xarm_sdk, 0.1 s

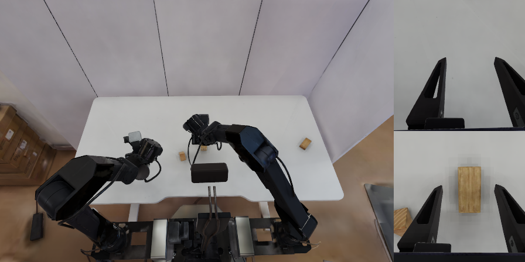R 395 -23 63, 52 1 -86, 0 -100 -1, 58. L 298 232 143, 74 19 -65, 24 -97 -1, 53. Camera -133 28 919, 56 -2 -83, -3 -100 0
right.set_servo_cartesian([395.2, -22.8, 63.4, -179.4, -31.1, -0.2])
right.set_gripper_position(509)
left.set_servo_cartesian([298.0, 232.0, 142.8, -179.3, -49.7, 13.6])
left.set_gripper_position(464)

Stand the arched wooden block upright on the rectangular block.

right.set_servo_cartesian([392.4, -23.7, 36.7, -180.1, -30.5, 0.1])
right.set_gripper_position(508)
left.set_servo_cartesian([297.9, 232.0, 142.7, -179.2, -49.7, 13.6])
left.set_gripper_position(465)
